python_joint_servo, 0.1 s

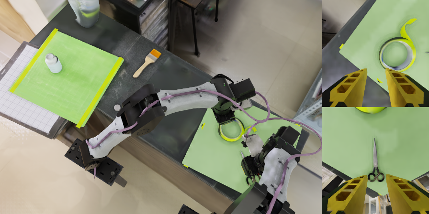R joints -9 95 58 -54 0 -58, 271 -274 59, 0 0 -100, 75 -66 0, 38. L joints -40 132 111 -55 0 2, 391 -94 67, 19 -16 -97, -67 -74 -1, 39. Camera -19 -69 1009, 31 18 -93, 51 -86 0
right.servo_j([-0.158, 1.657, 1.017, -0.934, 0.002, -1.005])
right.gripper.move(0.038)
left.servo_j([-0.690, 2.302, 1.943, -0.954, 0.004, 0.044])
left.gripper.move(0.039)

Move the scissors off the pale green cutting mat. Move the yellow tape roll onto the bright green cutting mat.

left.servo_j([-0.704, 2.345, 2.005, -0.969, 0.021, 0.078])
left.gripper.move(0.038)
